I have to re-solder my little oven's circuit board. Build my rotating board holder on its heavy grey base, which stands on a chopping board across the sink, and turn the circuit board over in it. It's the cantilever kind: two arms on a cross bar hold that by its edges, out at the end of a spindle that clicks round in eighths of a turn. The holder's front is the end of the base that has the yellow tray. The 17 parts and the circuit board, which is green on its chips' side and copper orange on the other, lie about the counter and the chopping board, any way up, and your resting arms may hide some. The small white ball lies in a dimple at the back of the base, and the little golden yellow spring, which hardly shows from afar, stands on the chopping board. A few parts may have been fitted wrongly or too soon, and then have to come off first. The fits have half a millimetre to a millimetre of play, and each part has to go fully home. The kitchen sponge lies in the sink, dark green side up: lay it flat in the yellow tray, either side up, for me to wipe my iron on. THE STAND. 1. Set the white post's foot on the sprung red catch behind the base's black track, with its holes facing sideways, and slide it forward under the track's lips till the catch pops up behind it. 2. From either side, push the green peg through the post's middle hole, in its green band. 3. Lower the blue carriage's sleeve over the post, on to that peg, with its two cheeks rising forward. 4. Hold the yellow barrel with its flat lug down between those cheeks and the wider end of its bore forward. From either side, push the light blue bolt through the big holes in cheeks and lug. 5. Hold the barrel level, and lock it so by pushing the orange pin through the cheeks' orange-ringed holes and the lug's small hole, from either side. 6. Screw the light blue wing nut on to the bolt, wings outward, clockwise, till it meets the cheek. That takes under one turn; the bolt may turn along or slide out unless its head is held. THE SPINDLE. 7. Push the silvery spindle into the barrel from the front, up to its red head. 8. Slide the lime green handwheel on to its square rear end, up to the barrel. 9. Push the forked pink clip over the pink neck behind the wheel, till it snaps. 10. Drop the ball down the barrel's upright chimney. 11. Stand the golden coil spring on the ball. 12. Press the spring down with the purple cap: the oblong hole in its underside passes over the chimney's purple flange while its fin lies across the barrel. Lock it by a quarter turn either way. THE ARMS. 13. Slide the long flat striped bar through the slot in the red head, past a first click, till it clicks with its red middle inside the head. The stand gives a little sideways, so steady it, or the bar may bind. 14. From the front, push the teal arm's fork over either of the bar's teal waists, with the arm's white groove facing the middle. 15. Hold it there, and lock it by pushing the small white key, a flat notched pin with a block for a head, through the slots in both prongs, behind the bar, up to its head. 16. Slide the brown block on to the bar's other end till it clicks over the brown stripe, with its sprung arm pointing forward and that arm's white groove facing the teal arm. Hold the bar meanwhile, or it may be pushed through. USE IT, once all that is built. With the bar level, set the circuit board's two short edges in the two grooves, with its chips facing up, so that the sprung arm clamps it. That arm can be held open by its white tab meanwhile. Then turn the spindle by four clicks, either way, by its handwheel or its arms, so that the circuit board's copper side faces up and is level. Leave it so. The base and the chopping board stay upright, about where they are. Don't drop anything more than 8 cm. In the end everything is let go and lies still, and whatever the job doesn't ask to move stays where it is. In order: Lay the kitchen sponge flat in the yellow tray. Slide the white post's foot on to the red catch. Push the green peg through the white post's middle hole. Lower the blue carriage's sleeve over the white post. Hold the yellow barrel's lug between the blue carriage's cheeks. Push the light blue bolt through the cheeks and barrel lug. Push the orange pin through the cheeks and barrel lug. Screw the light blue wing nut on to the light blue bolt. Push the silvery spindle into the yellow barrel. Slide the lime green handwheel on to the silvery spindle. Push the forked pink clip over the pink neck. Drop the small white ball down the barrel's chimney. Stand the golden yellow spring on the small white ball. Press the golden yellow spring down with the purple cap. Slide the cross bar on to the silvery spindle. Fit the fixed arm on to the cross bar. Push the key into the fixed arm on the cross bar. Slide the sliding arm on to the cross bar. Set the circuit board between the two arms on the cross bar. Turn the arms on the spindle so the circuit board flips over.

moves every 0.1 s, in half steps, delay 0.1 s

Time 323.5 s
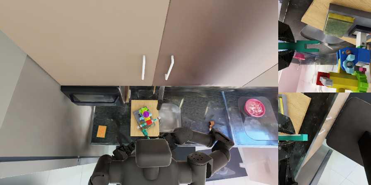C567 R529801274465594502419470450014e632747262 L524803284579531553518406529016e435754181

L500500500500500500485
L500500500500500500485
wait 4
R500502498500500500514
R500504496500500500514
R500502496500500500512
R502502498500500500505
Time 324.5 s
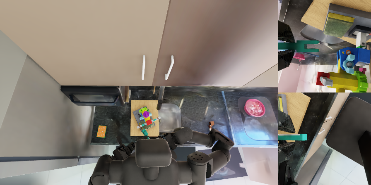C567 R529802274464593502419470450025e632747261 L524803284579531553518406529016e435754181

hold
hold
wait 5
R508488501
R516476500
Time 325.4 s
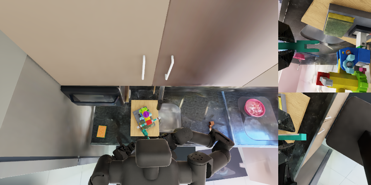C567 R530801273464593502419470450026e633745261 L524803284579531553518406529016e435754181

R528460501
R536450502
R535460507501488494500
R533472509501478488500
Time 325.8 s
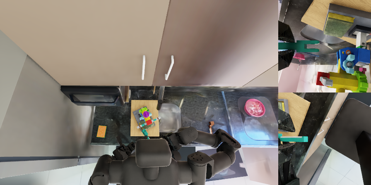C567 R536793272466594500420471447026e635740263 L524803284579531553518406529016e435754181

R522490518498464482500
R518504520498454476500
R512512523497448474500
R514514519497446472500 Le490498505
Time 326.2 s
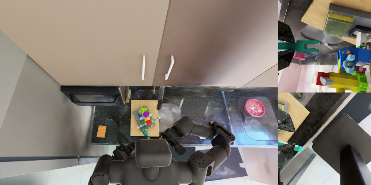C567 R542794274484598489436481426026e627739276 L524803284579531553518406529016e434754181

R520516520501446472500 Le490498505
R526518519503446470500e427444592
R534520519505446467500e428432584
R545518526509446467500
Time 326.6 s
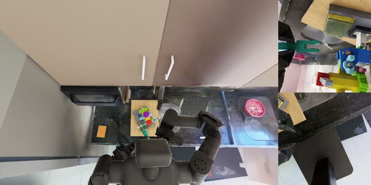C567 R548798276509599488466492406026e613733292 L524803284579531553518406529016e433755182

R557522522513448465500 L497488506507506487490
R564526520516452464500e433438549 L495476513514510475490
R587528521524456463500 L499456506524502479490
R604530518528460463500 L509428493528494483490
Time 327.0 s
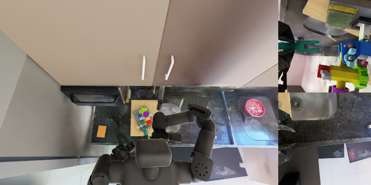C567 R559803280532595503494505400026e602724301 L524798285584518552508402521016e431756184

R623534508531476467500 L515430488521492486490
R635536505535490470500e502472504 L512452495515494490490
R642536498532508477500e531484491 L501476510508496495490
R644534496528520479500 L494494519
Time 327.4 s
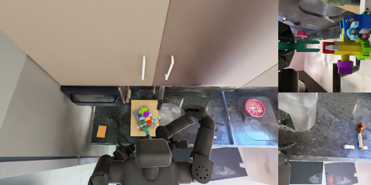C567 R586812282550580532511531405026e603719302 L526786285582502557498400506016e434754181

R646536495520532482500 L493502515
R646542489513538485500e575494462 L495504507
R640546496496536484500e548480475 L498504500
R634544509482528484500 L498504500
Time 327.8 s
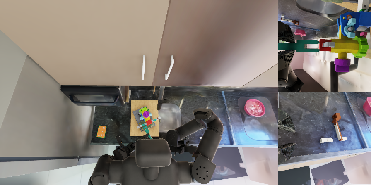C567 R614821280565572524493536407026e613719297 L526786287582501557498400506016e434754182

R611544523470514481500 L498504500
R593544523458502482500 L498504500
R557538524458488486500
R532530519463484490500
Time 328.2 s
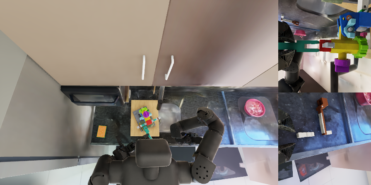C567 R634829285574567503494512401026e613721297 L526786287582502557498400506016e434754182

R511522509473488495500e458520518
R502514504486492497500e458500522
R501500510494492497500
R501498506
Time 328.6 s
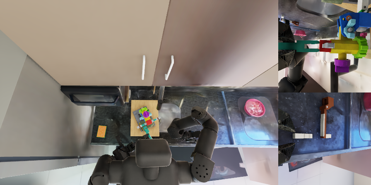C567 R635832286576565499501498400026e608724299 L526786287582502557498400506016e434754182

hold
hold
hold
R519516504 L488504501502506502490
R537532504502500502500 L478508502504510504490
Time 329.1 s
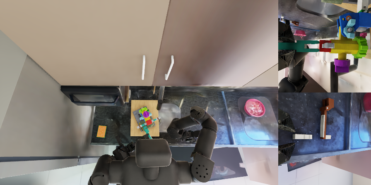C567 R636833287576565500502498400026e607725299 L525786287583502556498400506016e433755183

R538532494 L482504504504506504490
R531526489e483498510 L494500503
R516514494e473494515
R509498509
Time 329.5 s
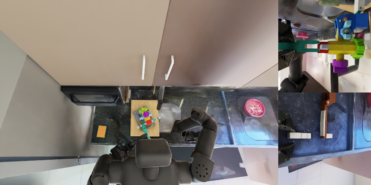C567 R642839285575566499501498400026e608726298 L523787287584503554500400504016e430755185

R501498506500500498475 L502498498
R500500502500502500475 L502498498
R500500500500500500482
R500500500500500500488
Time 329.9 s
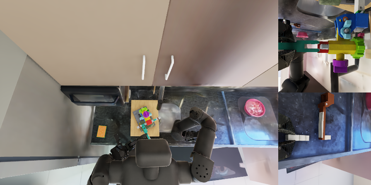C567 R642838287576565500501498400014e606725299 L523787287584503554500400504016e430755185

R500500498500500500488
R500500498500500500488
hold
hold
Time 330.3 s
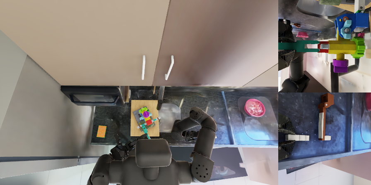C567 R642838287576565500501499400014e606725299 L523787287584502554500400504016e430755185

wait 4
L500498504
L499498510502502500490
L497500512
L495502513
L493500513
L493502513
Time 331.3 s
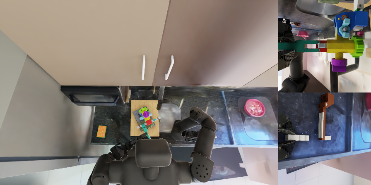C567 R642838287576565500501498400014e606725299 L522787289585501553499400504016e429757187

L493502513
L493502513
L491502513
L491502515
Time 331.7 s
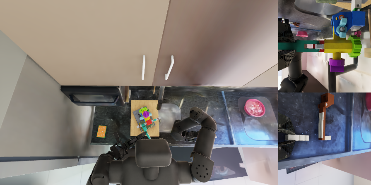C567 R642838287576565500501498400014e606725299 L522787291585501553499400504016e429757188

L491502515
L493502515
L493502515
L493502515
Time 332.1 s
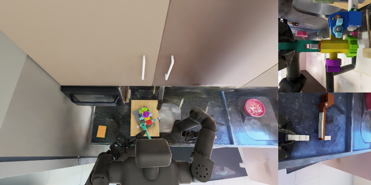C567 R642838287576565500501498400014e606725299 L521787293585501553499400504016e428759190

L491502513
L495502509
L496502504
hold
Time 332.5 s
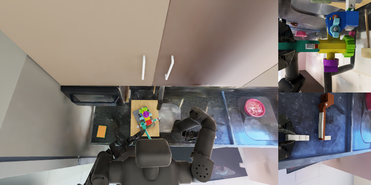C567 R642838287576565500501498400014e606725299 L520787295585501553500400503016e427759191

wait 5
L496498502500502498490
L492498505498504498490
L493500509
L497500508
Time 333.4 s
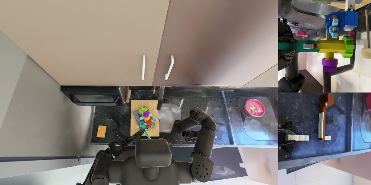C567 R642838287576565500501498400014e606725299 L519787295585501552499400504016e426760193

L501500506500506500490
L502500504500510500490
L499500506502514500490
L494500505500516500490
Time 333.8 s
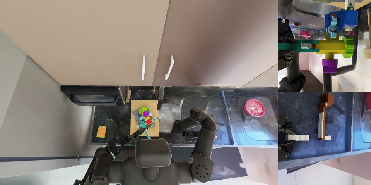C567 R642838286576565500501498400014e606725299 L519787296589501546499400505016e423761198

L494500505500510500490
L498502504
hold
hold
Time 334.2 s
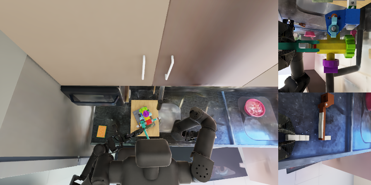C567 R642838286576565500501498400014e606725299 L518787297591501542499400505016e421762202

hold
R500480500
R500458500
R484442500504502502490e492444517
R466440497508504503490e480438520
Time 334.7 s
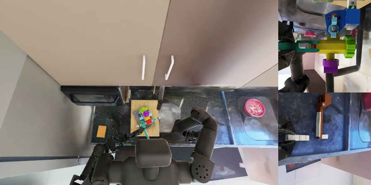C567 R641832284575566498499498400014e606720300 L518787297591501542499400505016e421762202

R427446495515502505490
R396456482521504510490
R379462478522504514490
R381458480520504516490
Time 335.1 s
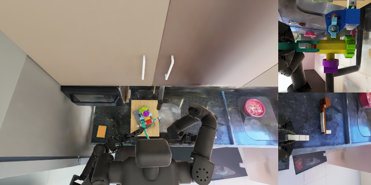C567 R623823279571570504495511401014e601711304 L518787297591501542499400505016e421762202

R378456486520502520490
R378452488520502522490
R379446492519504526490e506464497
R379444496517504530490e518466494
